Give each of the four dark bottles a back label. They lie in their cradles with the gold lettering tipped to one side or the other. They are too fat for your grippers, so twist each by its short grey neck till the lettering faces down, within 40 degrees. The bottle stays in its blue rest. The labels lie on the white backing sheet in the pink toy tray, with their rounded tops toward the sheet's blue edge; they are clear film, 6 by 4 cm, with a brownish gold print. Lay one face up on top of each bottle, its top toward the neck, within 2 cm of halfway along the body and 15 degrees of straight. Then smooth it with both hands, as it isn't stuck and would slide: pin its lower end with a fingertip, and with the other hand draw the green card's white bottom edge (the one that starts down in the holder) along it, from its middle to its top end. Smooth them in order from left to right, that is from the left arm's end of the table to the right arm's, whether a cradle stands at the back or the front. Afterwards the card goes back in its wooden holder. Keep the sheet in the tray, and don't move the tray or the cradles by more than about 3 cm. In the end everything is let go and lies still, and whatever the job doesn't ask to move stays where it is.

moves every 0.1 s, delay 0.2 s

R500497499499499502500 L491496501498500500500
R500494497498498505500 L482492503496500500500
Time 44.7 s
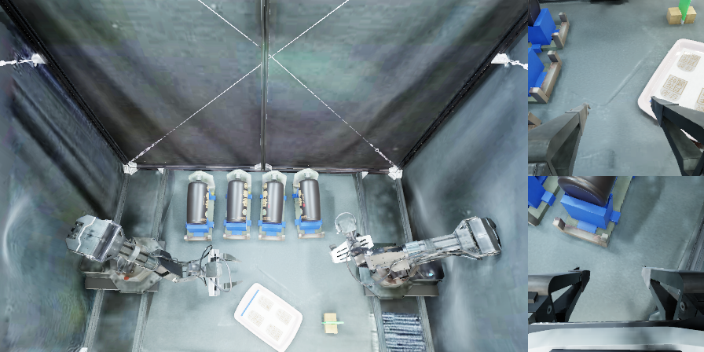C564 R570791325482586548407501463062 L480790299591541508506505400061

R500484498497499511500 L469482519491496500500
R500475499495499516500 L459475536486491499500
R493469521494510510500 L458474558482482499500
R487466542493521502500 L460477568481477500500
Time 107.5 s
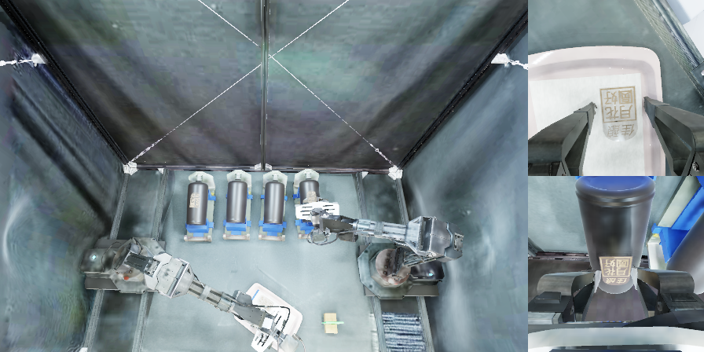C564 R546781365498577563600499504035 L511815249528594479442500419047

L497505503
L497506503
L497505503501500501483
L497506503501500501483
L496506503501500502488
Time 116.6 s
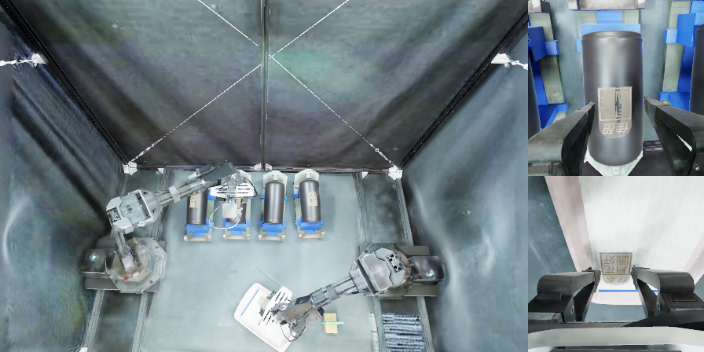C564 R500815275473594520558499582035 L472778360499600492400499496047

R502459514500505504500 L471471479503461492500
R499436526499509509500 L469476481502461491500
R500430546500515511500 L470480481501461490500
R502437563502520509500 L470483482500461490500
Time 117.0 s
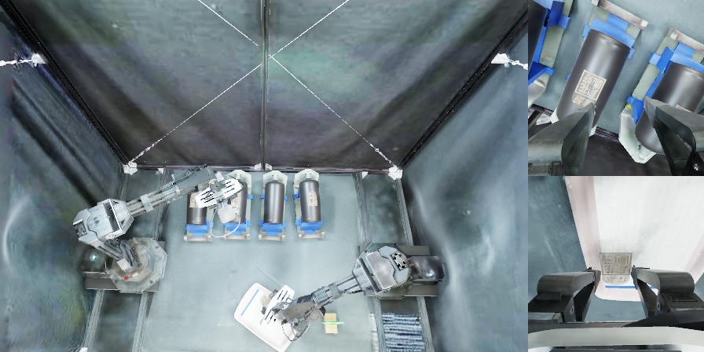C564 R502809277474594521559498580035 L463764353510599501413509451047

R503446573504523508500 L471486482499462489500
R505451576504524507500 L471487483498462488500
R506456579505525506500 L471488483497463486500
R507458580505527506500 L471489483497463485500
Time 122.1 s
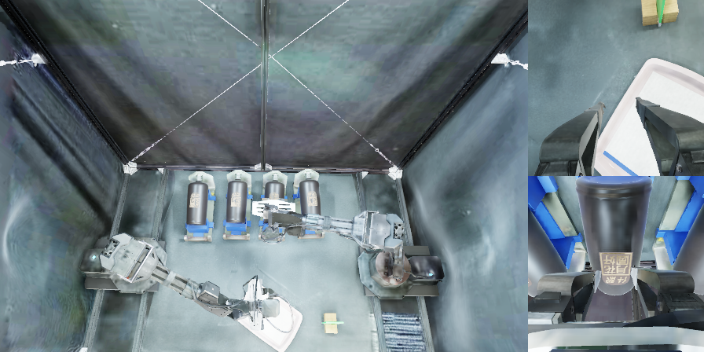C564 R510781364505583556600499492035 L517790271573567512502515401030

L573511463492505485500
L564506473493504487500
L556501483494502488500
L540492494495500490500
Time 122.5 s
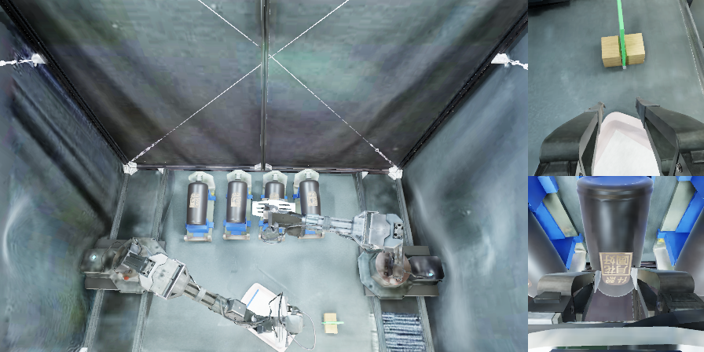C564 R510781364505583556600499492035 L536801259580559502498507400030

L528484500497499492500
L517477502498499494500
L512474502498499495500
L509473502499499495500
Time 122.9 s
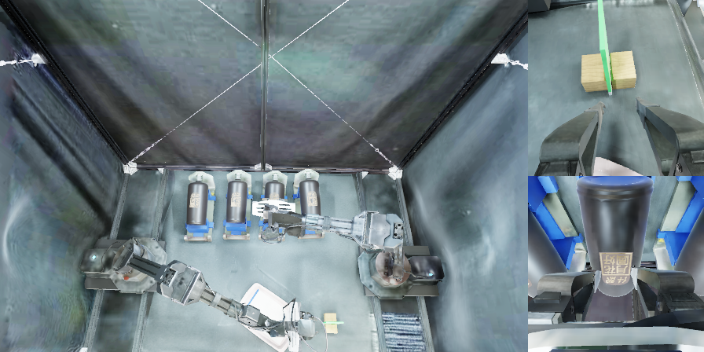C564 R510781364505583556600499492035 L548808255584555498497502400030

L508473502499499495500
L507474503499499495500
L508473502499499495500
L506476502499499496500
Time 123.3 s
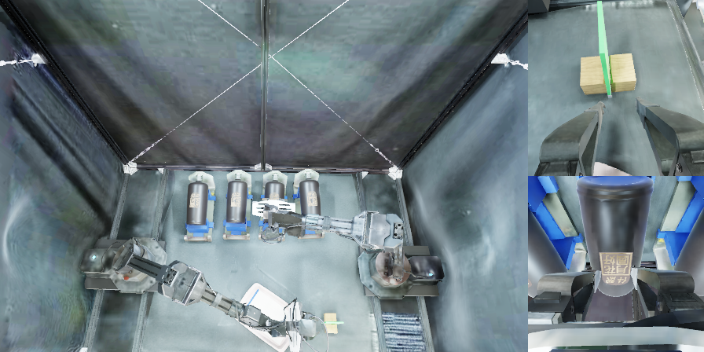C564 R510781364505582556600499492035 L548807255584554498497502400030

L505479502499500497500
L503483501
L502488500
L501495499
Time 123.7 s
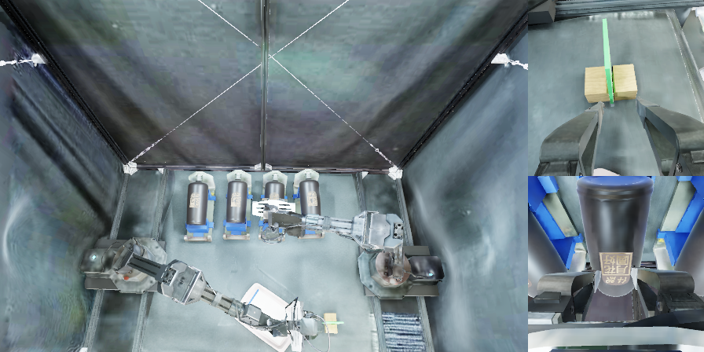C564 R510781364505582556600499492035 L549804256585552498497501400030

L500498498
hold
hold
hold
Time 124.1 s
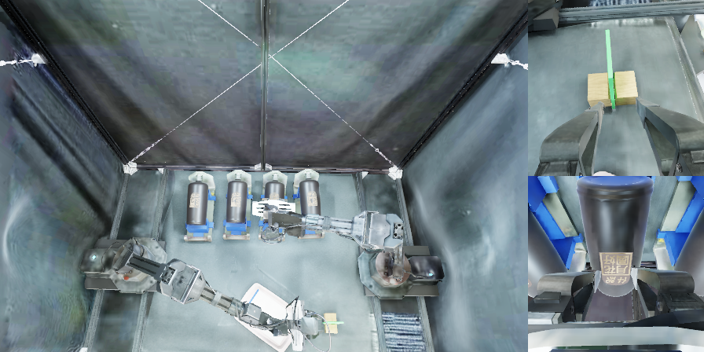C564 R510781364505582556600499492035 L550802256586551498497501400030

hold
R500500499500500500514 L501501500
R500500500500500500513 L503502501
R499498500500500500508 L510502501
R499495499 L516506503
R499488498 L521515506
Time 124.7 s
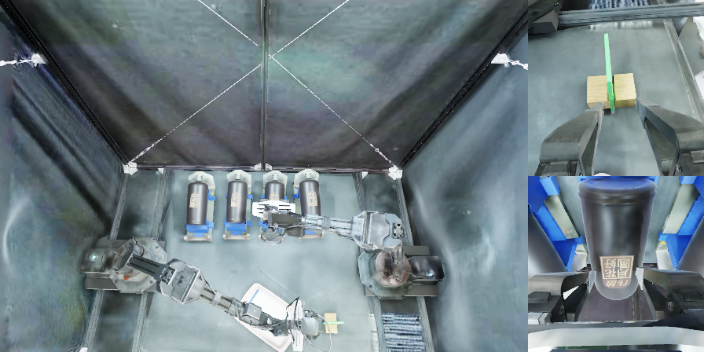C564 R510783364506583556600498492047 L551800255586551497497501400030

R498482496 L523521508
R490465491508501512500 L518520508500498502500
R482450487515502523500 L512518506
R469452481518501534500 L506517504
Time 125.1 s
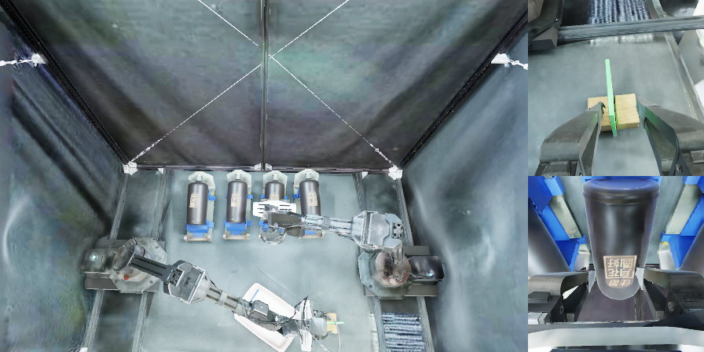C564 R511780364507582557599499489047 L559799256587549497496501400030

R462462479517499538500 L502516503
R458472481513497539467 L500516503
R458477482509496539467 L500516504
R458481484504494538466 L500515503
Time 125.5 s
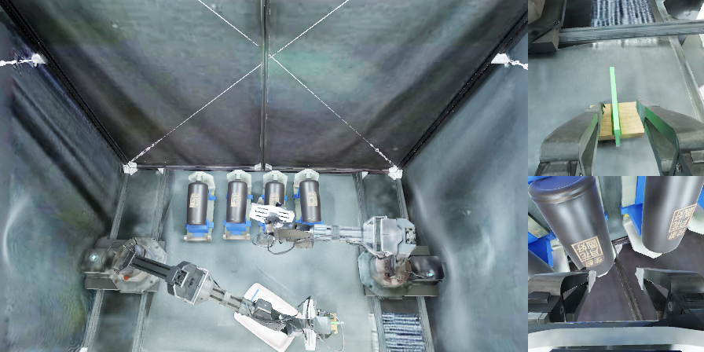C564 R499769359478565573590542490035 L560800256587549498497500400030

R458482483500492538482 L500515503
R457485484495491536500 L499512503
R456488483491489533500 L500507503
R454497484487489529500 L500503501
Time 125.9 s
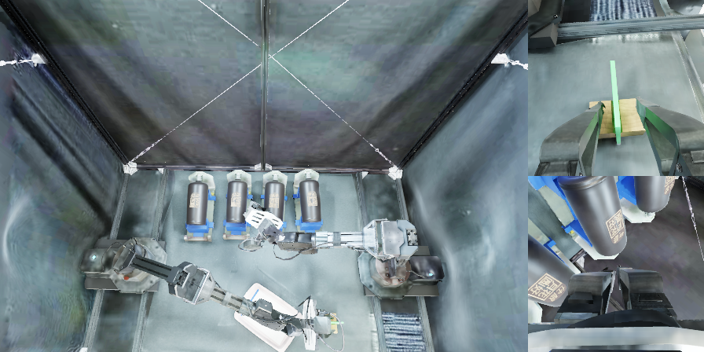C564 R485765355448546572560579493000 L560803257586551498497501400030

R453503488483489526500 L500502501
R460507496485492520500
R465508501487493514500
R477503503492496508500
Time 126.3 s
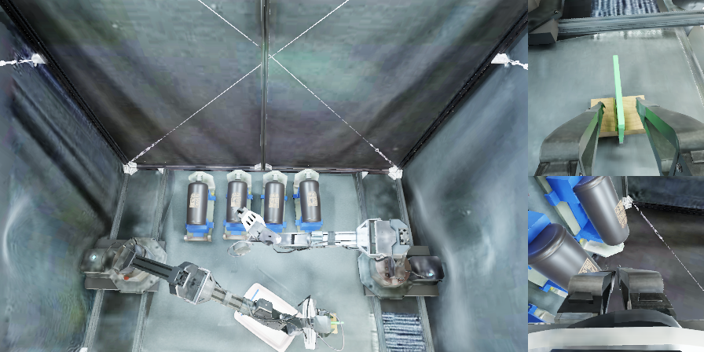C564 R470768351427538557533592482000 L560804257586551498497501400030

R486497502496498505500
R492492500498500504500
R494490500499500504500
R495489500499500504500
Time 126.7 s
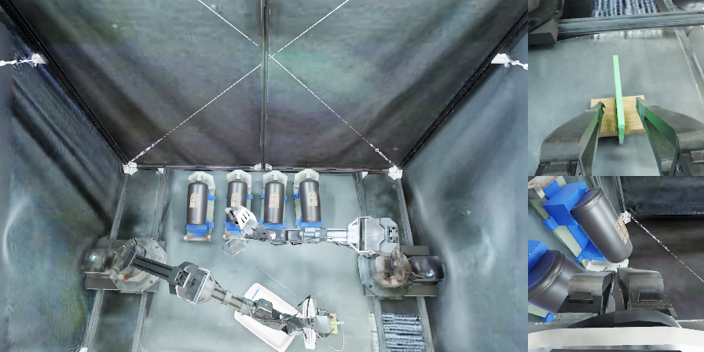C564 R465772352424538552530592476000 L560804257586551498497501400030

R496489500500500504500
R496489500500500503500
R497490500
R497491500
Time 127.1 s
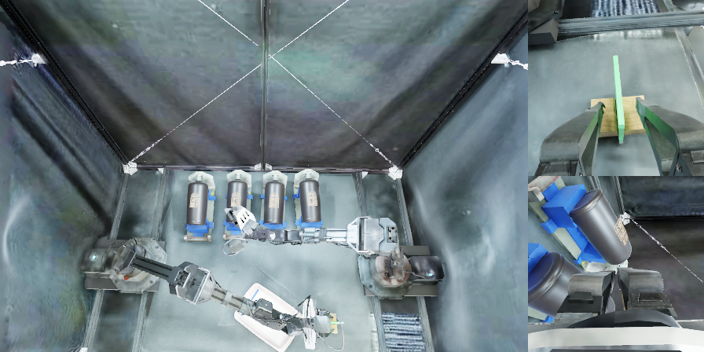C564 R465772352423537552529593476000 L560804257586551498497501400030

R498492501
R499495501
R500496500
R500497501
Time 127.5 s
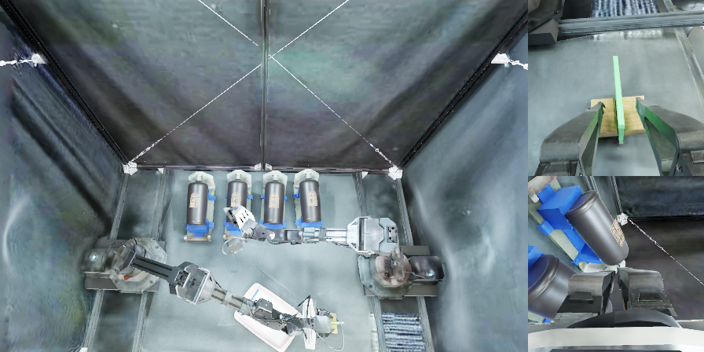C564 R464771352422536552528593476000 L560803257586551498497501400030

R500497500
R500497501
R500497500
R500497500
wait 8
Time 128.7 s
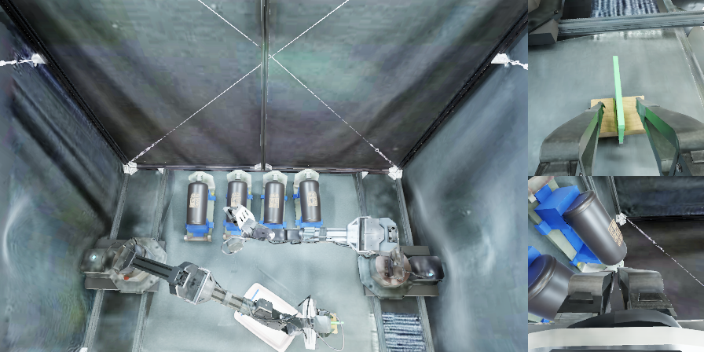C564 R464770352422536552527593476000 L560803257586551498497501400030

hold
L499501500500500500469
L500500500500500500469
L500500499500500500483
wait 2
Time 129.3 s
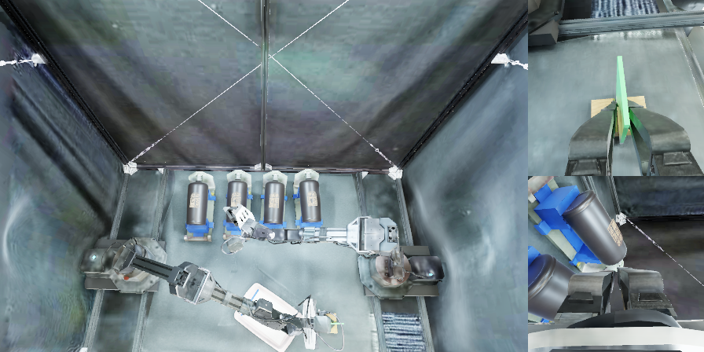C564 R464770352422536552527593476000 L561803257586551498497501400003

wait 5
L500497499
L500494499
L499481499
L498468499
L480453503502501501497
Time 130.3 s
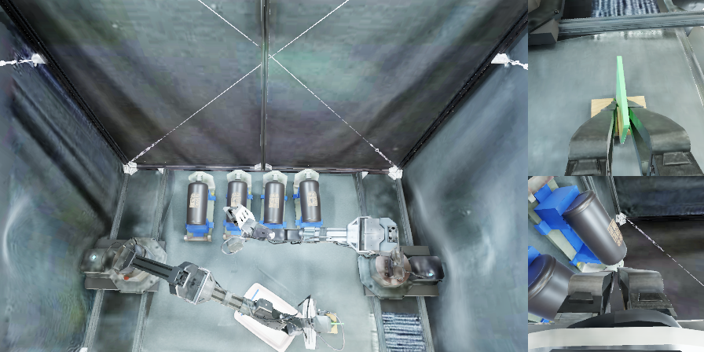C564 R464770352422536552527593476000 L560803257586551498497501400003

L462441504503502503497
L442441507505504506497
L430449508506505508497
L424457509506507509497
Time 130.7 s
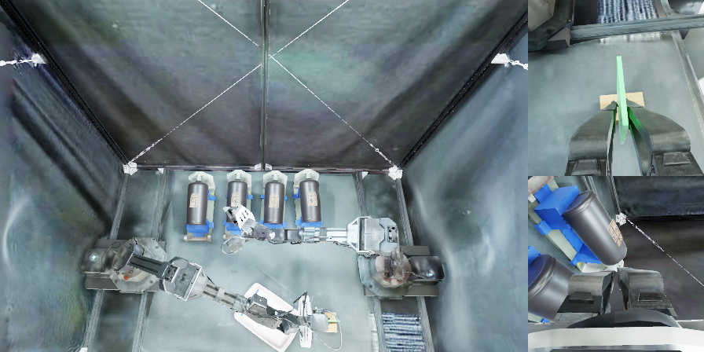C564 R464770352422536552527593476000 L550789260583556500496506400003

L421463512507507509497
L421468516507508509497
L420472517508509510497
L420475519507510510497
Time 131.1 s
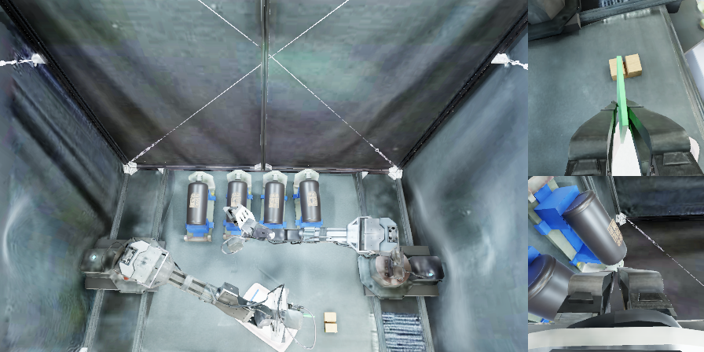C564 R464770352422536552527593476000 L528776264577563499488513402003

L421476521506510509497
L421479524505512509497
L422482527504513509497
L424485532502512508497
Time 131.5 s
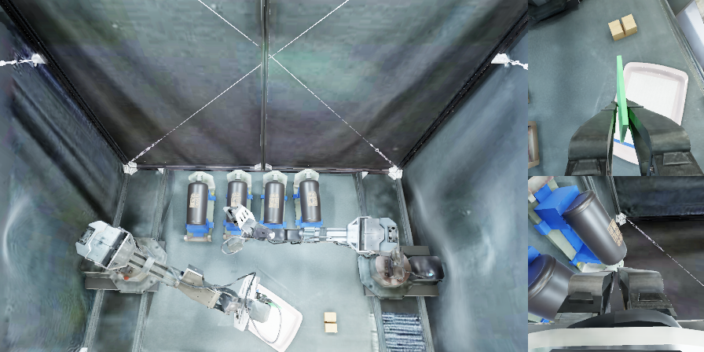C564 R464770352422536552527593476000 L502765271570571495473521406003

L426487536501511507497
L429490541499510504497
L431493544498509502497
L437497550497504499497
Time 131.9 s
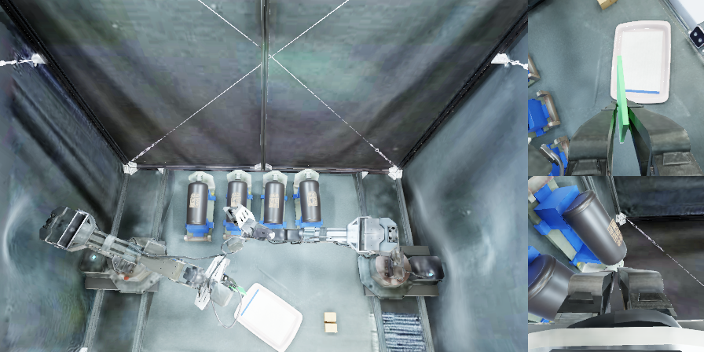C564 R464770352422536552527593476000 L476755283565575487456523413003

L442500554497499497497
L453506560497492496497
L462510562497488496497
L476517566494485497497
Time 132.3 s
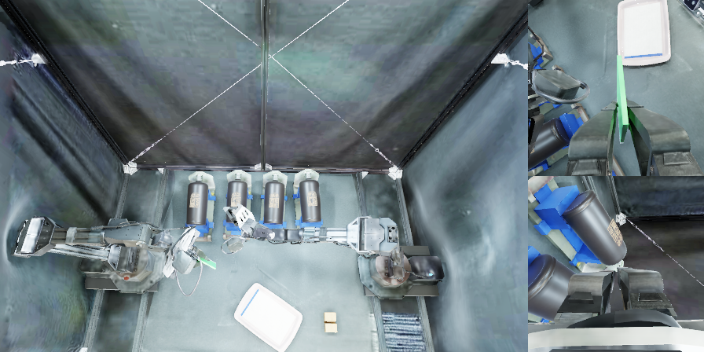C564 R464770352422536552527593476000 L454750302568572484452526416003

L486522569491484498497
R494501501 L491528572486485497497
R488501502 L493532573482486495497
R472504504500501500500 L484534571481484491497
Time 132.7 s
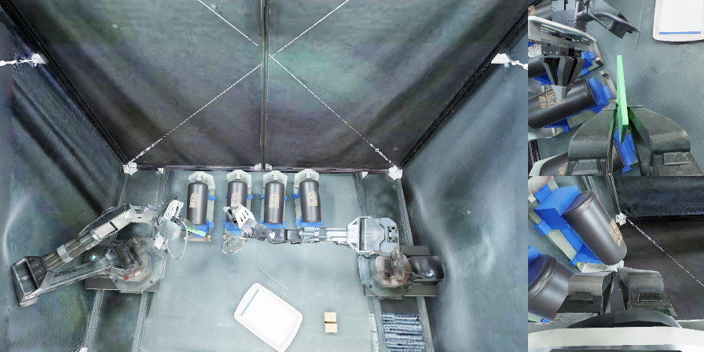C564 R464769352422535552527593476000 L445752327574567494468529410003

R460510505 L476532568482482486497
R452514505 L477527553485485487497
R448513504 L482521540488488489497
R450519506 L492515519491494493497
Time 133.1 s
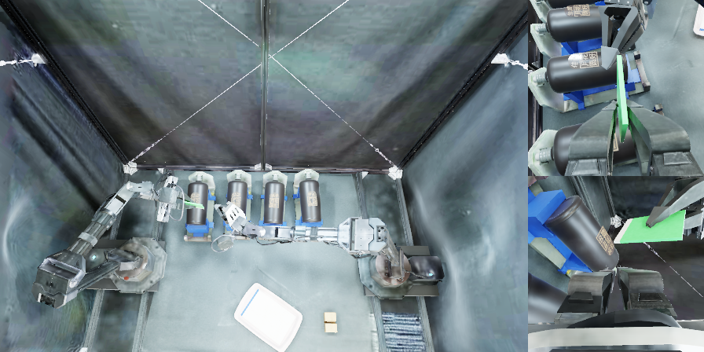C564 R454768354422534553526594478000 L439761353582558500488518402003

R454522509497500500500 L496511508493496495497
R468522510497500500500 L500509501494498497497
R481519512 L501509499494499498497
R491513509 L501509498495500498497
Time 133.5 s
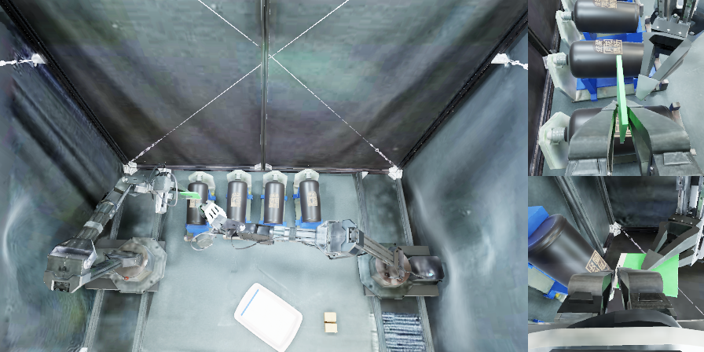C564 R437772357422535552527594478000 L436763361585552504496513401003

R496509504 L501508498495500498497
R498507499 L501508497495500499497
R498506498 L501508497495499499497
R498506498 L500506498496500499497
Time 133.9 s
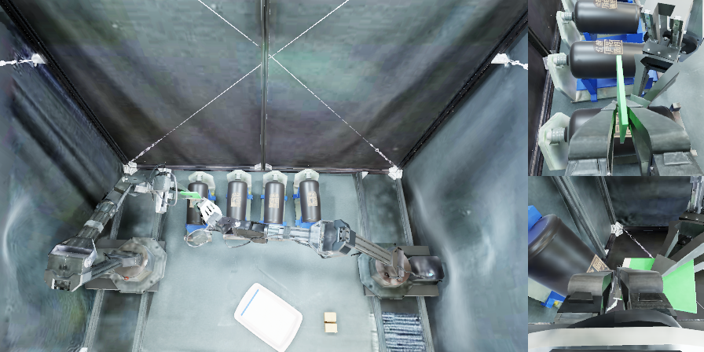C564 R434775360423536553526593476000 L436764361586551503496512401003

R498506498 L500504499
R499505498
R499502498
R499501498
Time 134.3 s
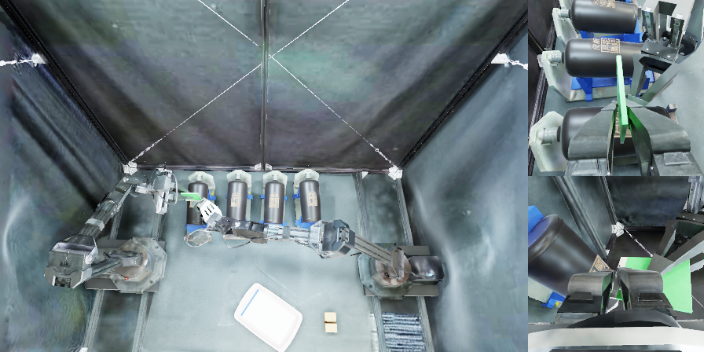C564 R434776360423536552527593475000 L436765360586550501497508400003

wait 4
R500502501 L500503500
R500505502 L500506502
R500512503 L500511503
R501517504 L500514505
